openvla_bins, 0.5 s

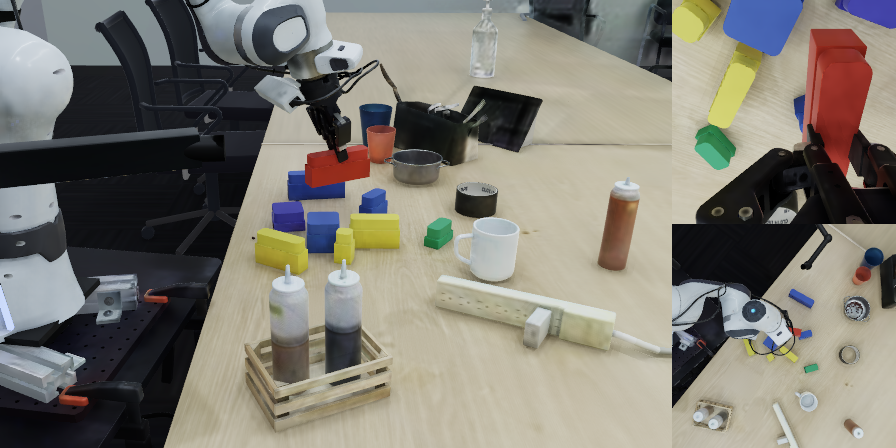R 4 -136 1274, 25 81 53, -46 -38 80, 24. Camera 554, 0 -91 -40

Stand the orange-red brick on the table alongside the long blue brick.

107 111 165 127 150 138 0
